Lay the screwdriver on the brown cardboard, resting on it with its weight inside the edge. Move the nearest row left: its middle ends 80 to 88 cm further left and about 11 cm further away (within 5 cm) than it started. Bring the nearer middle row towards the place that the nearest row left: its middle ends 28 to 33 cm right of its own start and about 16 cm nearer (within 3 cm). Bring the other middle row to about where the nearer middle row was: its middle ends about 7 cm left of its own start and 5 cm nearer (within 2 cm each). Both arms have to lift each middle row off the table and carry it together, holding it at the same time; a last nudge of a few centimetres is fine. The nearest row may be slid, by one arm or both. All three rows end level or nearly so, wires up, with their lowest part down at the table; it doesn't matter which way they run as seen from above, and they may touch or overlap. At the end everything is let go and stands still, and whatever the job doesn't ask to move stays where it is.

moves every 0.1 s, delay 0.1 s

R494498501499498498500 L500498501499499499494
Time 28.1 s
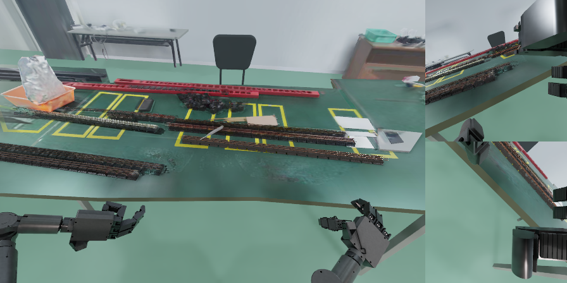C542 R610671337482571568402494481124e606634235 L405672349468546583594507533125e389630259 E500541

R488494504499495496500 L501497502497497497494
R474490507498490493495 L502493505494494495500
R462487508496486489495 L503490507492492493500
R450484510495481486496 L504486510490490490493
R443482511494478484495 L504484512488488488493
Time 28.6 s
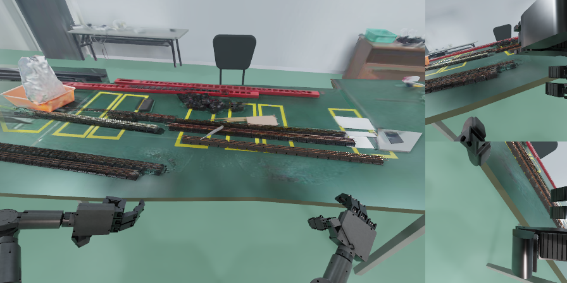C542 R594667340482579558408508460111e608634235 L405669351464560571590501544115e391629262 E500541

R441481511494478484500 L504484513489488488500
R442481512494478484496 L504485512489489489500
R443481511493478484491 L504484511489489489492
R443482511493479485495e496500505 L505484512489488489492
R442481511494479485495e489501504 L505485512489488489495
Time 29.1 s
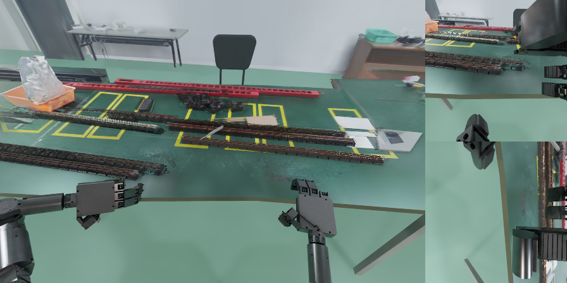C542 R563659346489591539438525425103e610634241 L407661358465581547576495565104e398626271 E500541

R442481511494478485495 L504484512489488489500
R442482510493478485496 L504484511489488489494
R441481510493478485500e484497530 L504484512489488489500
R441481511493478486500e482493539 L504485512489488488500
R440482510492479486500 L504485512489488489500
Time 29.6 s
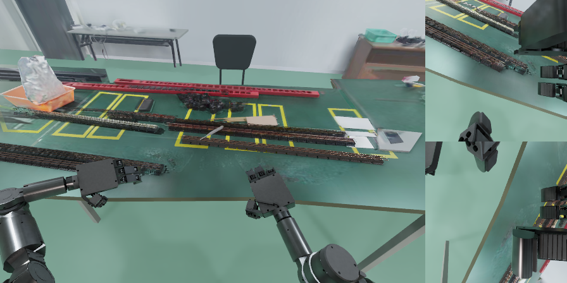C542 R529650351508597523486524404089e603629259 L410652365478596517555498583099e405621278 E500541

R440479511493478485492 L504484512488488489492
R438479510492477485492 L504483512489488488491
R447480510493481486500e473459559 L503486511490490490500
R456483510495484488500e471462542 L503488509491491492500
R469489505496489493496 L502491506495494494500
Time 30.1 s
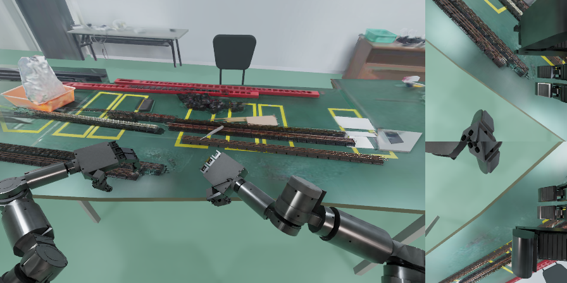C542 R501642356527595517526510404080e594615285 L411645370495600496537506593089e409617283 E500541

R481491504498493496500 L502494504497497497500
R491493503500497498500 L501497502
R498496502e496502497
R500498501e498505495
R500498500
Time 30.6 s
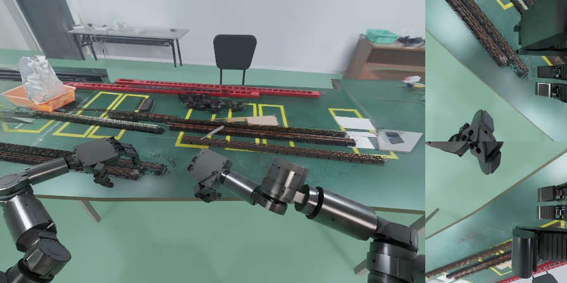C542 R498641356529594517530508405076e589609291 L411644371497600493535507593089e410615285 E500541

R500498501
R500498501
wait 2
R500506500e501506501 L500507500e500507500
R500513500e501513501 L500514499e500514499
R500517500e501518500 L500518499e500518499
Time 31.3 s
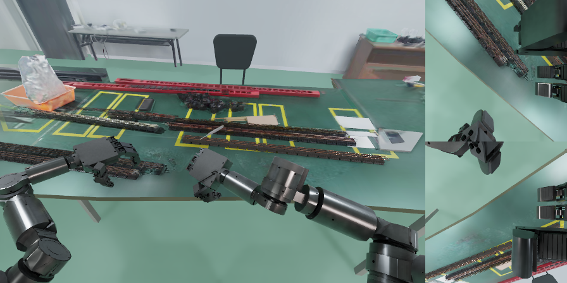C541 R499640358529594517530508405076e590609292 L413643373497600494536507593089e412615286 E500541

R500518500e500518500 L500517500e500518500
R500518500e500518500 L500517500e500518500
R500518500e500518500 L500518500e500518500
R500518500e500518500 L500518500e500518500
R500518500e500518500 L500518500e500518500
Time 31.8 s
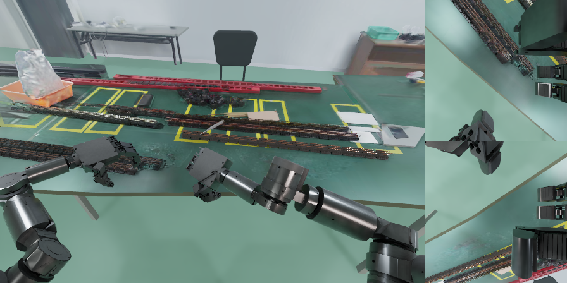C541 R496641361529594518531508405076e588610296 L409645375497600494535507594089e409616289 E500541

R500517500e500518500 L500518500e500517500
R500517500e500518499 L500518500e500517500
R500511500e501513502 L500510500e501514501
R500506500e501509502 L500506500e501509501
R500502500e501505502 L500503500e502505502
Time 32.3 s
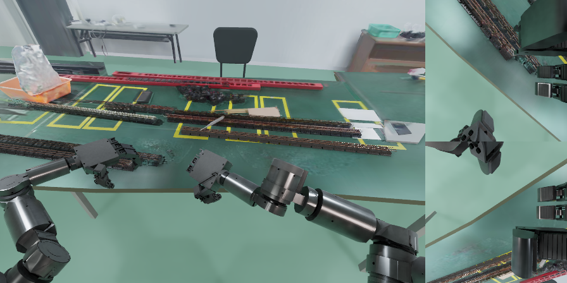C541 R500643358529594517530508405076e591611292 L414647372497600493536508593089e413617286 E500541

R500503500e501505502 L500503500e502506502
R500504501e501505500 L500504500e500505500
R500502500e500503500 L500503500e500503500
R500502500e501504501 L500503500e501504500
R500503500e501504501 L500502500e501505501
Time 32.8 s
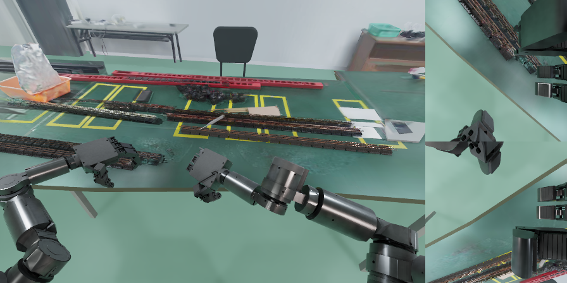C541 R500642354529594517530508405076e591611288 L414646369497600493535507593089e412617282 E500541

R500503500e501505501 L500502500e501505501
R500503500e501505502 L500503500e501506501
R500503500e501506503 L500503500e502506502
R501504500e501505500 L500504500e501505501
R500502500e501503500 L500503500e500503500
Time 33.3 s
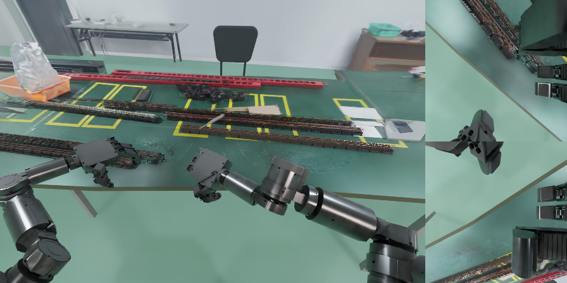C541 R500642354529594517530508405076e591610288 L413646369497600493535508593089e412617282 E500541

R500503500e500503501 L500502500e500504500
Re501503501 Le501503501
Re501503501 Le501503501
Re500503502 Le501503501
Re501502502 Le501503501
Re501502502 Le501503501
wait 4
B505500499
B510500500
B515500500
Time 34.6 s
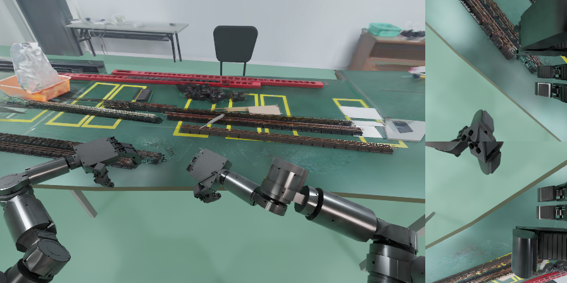C541 R500642355528594517530508405076e591611290 L414646370497600493535507593089e412617283 E500541

B518499500
B519499501
B519499501
B520499501
B520499501
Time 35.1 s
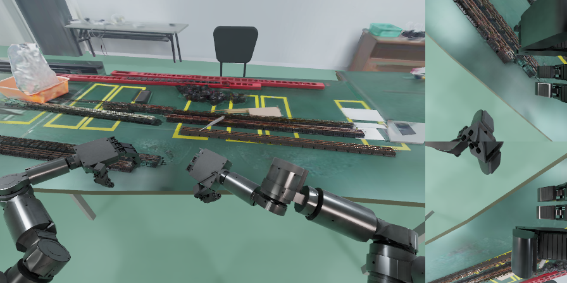C541 R499643357528594517530508405076e591612292 L413647373497600493536507593089e412618286 E500541

B520499501
B520499501
B520499501
B519499501
B519499501
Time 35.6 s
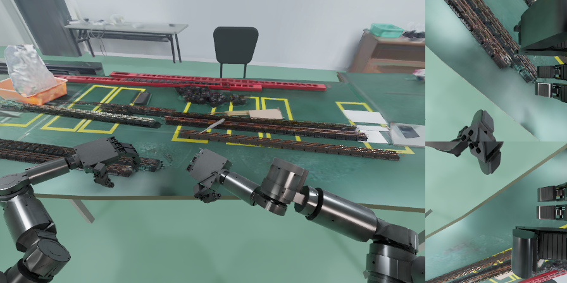C541 R499639359529594517529508405076e590608292 L413643375497600493536507593089e411613288 E500541

B519499501
B520499501
B520499501
B520499501
B520499501
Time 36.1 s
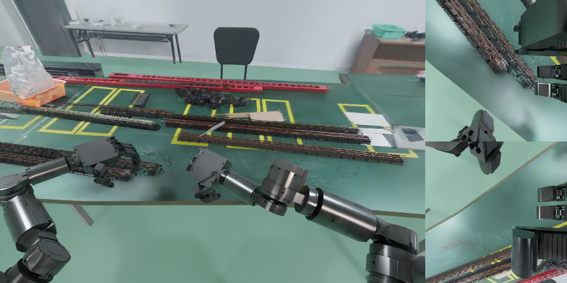C541 R494642358528594517530508405076e586610292 L408645373497600493535507593089e407616286 E500541

B520499501
B520499501
B520499501
B519499501
B519499501
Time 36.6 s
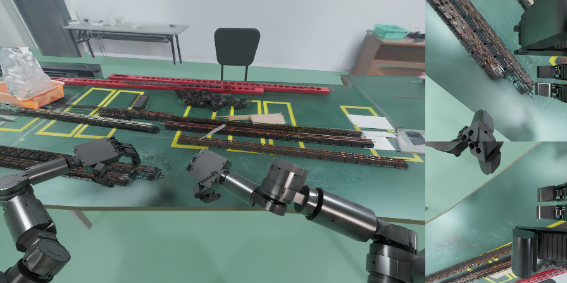C541 R500639359528594517530508405076e591608293 L414643374497600493536507593089e412614287 E500541

B519499501
B520499501
B520499501
B520499501
B520499501
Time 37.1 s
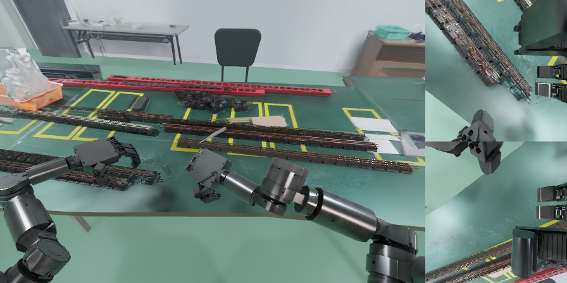C541 R497641358528594517530508405076e588610292 L411645373497600493535507593089e409616286 E500541

B520499501
B520499501
B520499501
B519499501
B519498501
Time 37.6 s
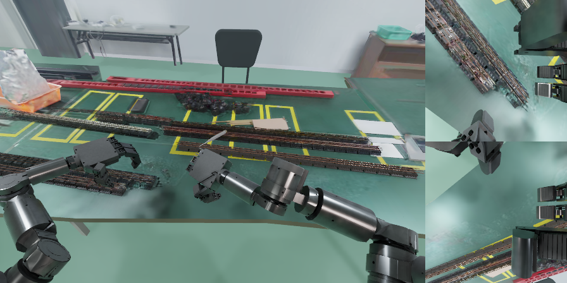C542 R498641358528594518531508405076e590609294 L411644372497600493534507594089e411615285 E500541

B519498501
B520499502
B520499502
B520499501
B520499501
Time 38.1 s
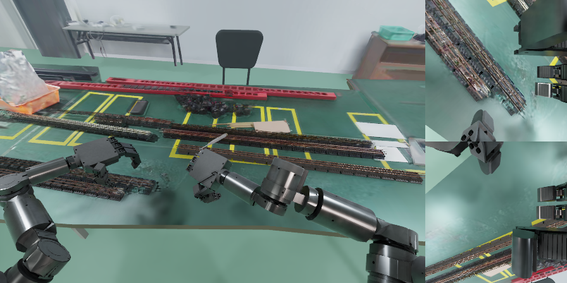C541 R498640358528594517530508405076e590609292 L412644373497600493535507593089e411615286 E500541

B520499501
B519499501
B519499501
B519499501
B520499501
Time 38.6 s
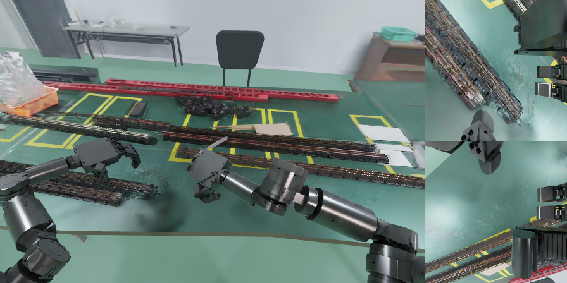C542 R498641357528594517530508405076e589609292 L412644373497600493536507593089e410615286 E500541

B520499501
B520499501
B520499501
B520499501
B520499501
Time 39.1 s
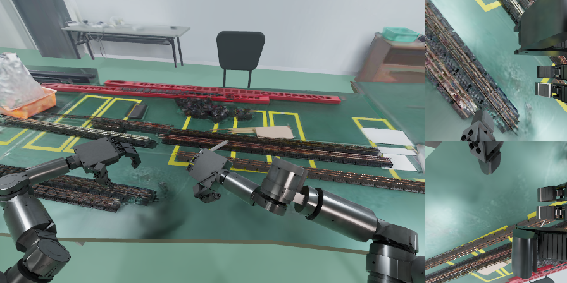C541 R500638358528594517530508405076e592607293 L414642373497600493535507593089e413613286 E500541

B520499502
B519499502
B519499501
B519499501
B520499501
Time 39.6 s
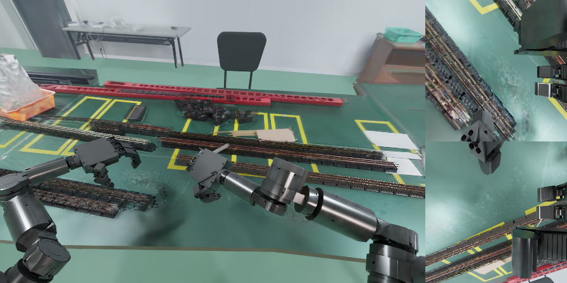C541 R500642358528594517530508405076e591610292 L414645373497600493536507593089e412616286 E500541

B520499501
B520499501
B520499501
B520499501
B520499501
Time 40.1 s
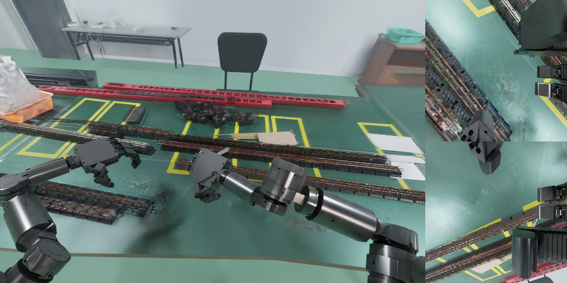C541 R498639359528594517530508405076e590608294 L413643375497600493536507593089e411614288 E500541

B519499501
B519500502
B519500501
B520500501
B520499501
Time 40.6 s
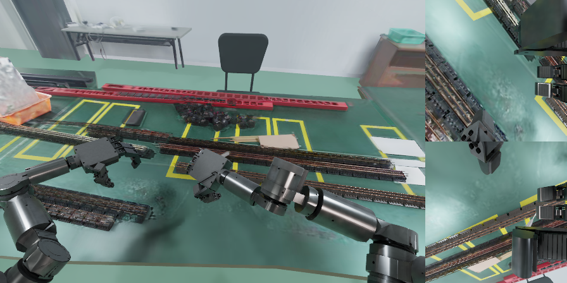C542 R501643358528594517530508405076e592611292 L415646373497600493535507593089e414617286 E500541

B520500501
B520500501
B520500501
B520500501
B520500501
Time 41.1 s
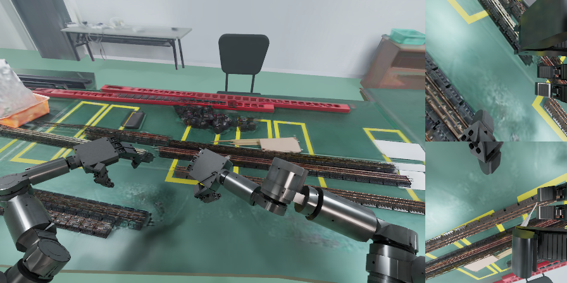C541 R500639358528594517530508405076e592608293 L414643373497600493535507593089e413614286 E500541

B519500501
B519500502
B519500501
B520500501
B520500501
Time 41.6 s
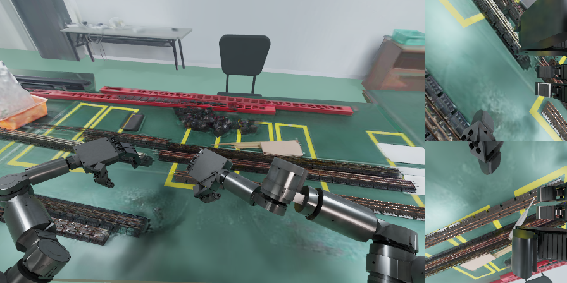C541 R499641358528594517531508405076e590610292 L413645372497600493535507593089e412616285 E500541

B520500501
B520500501
B520500501
B520500502
B520501502
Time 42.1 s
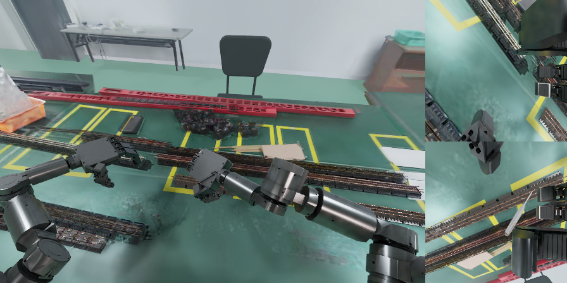C541 R498642359528594517530508405076e589611293 L412646374497600493535507593089e411617287 E500541

B520501501
B519501501
B519500501
B519500501
B520500501
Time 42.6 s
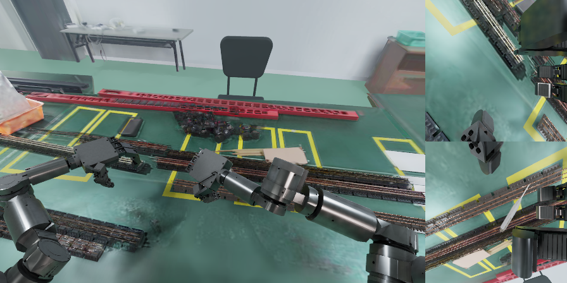C541 R499639357528594517530508405076e591608292 L413643372497600493535507593089e412613285 E500541

B520500501
B520500501
B520501501
B520501501
B520501501
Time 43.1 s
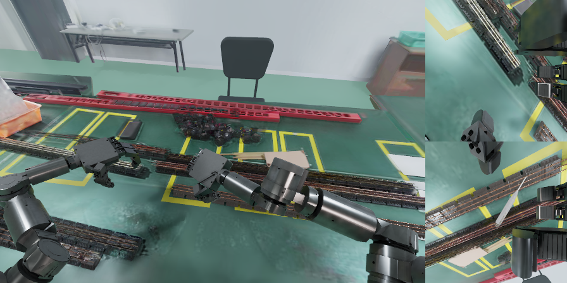C541 R503641362528594517530508405076e595609296 L417644377497600493535507593089e416615290 E500541

B520500501
B520500501
B519500501
B519500502
B519500501
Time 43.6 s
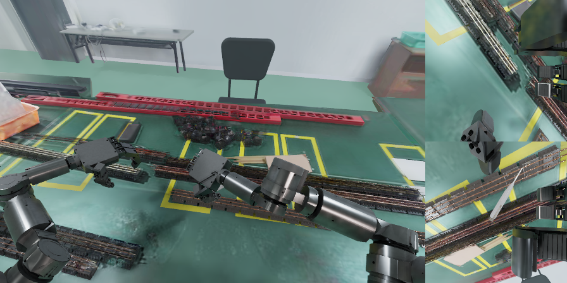C540 R499639361528594518531508405076e591608296 L413643375497600493535507594089e413614288 E500541

B515501501
B510501501
B505501501
hold
hold
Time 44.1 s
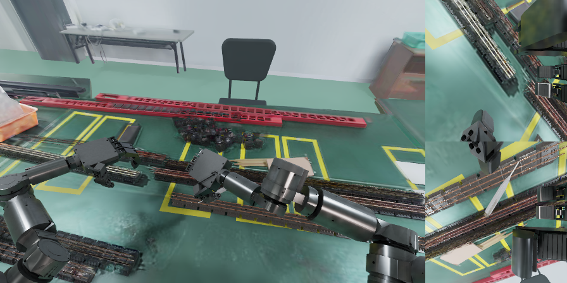C541 R500641356528594517531508405073e593610291 L414644371497600493535507593089e413615284 E500541

hold
R503504503500499500494
R506508506500499500495
R510517510499499500492
R513523512499499500490e507508493
R512524509500500500496e505512490
R508526505
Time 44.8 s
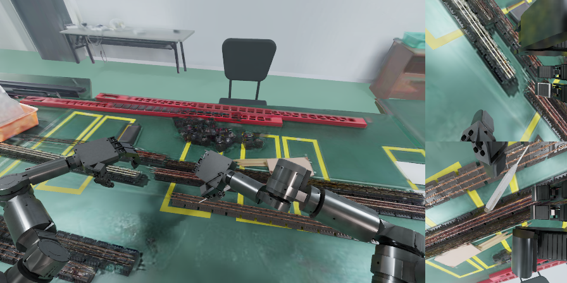C541 R505650361528594517532508406056e595611289 L414644371497600493535507593089e413615284 E500541

R507525505
R507523504
R505516503
R503510502
R502505501
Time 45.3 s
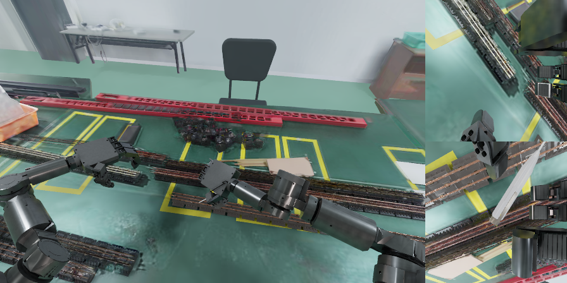C541 R508660363528594517532508406051e596614286 L414644371497600493535507593089e413615284 E500541

hold
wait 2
R500500499
hold
R501501499500500499460
R500501499500499500460
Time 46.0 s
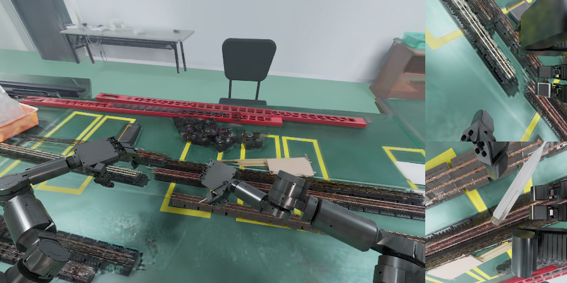C541 R508660363529594517532508406013e596615286 L414644371497600493535507593089e413615284 E500541

R500500500500500500492
R500500500500500500489
hold
hold
hold
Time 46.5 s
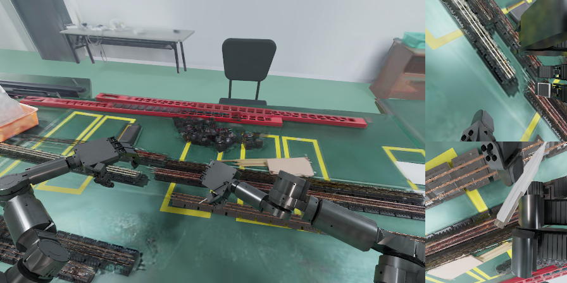C541 R508660363528594517532508406000e597614286 L414644371497600493535507593089e413615284 E500541

R500498500
R500496500
R500488500
R500481500
R500483500
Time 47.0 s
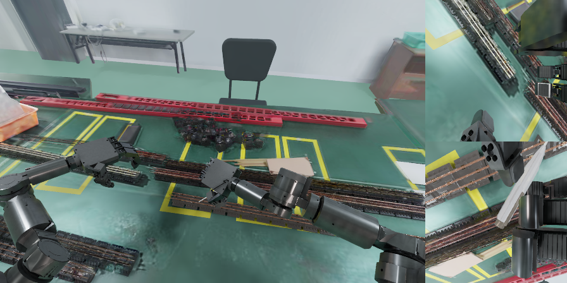C541 R508656363528594517532508406000e598613288 L414644371497600493535507593089e413615284 E500541

R500486500
R500493500
hold
hold
hold
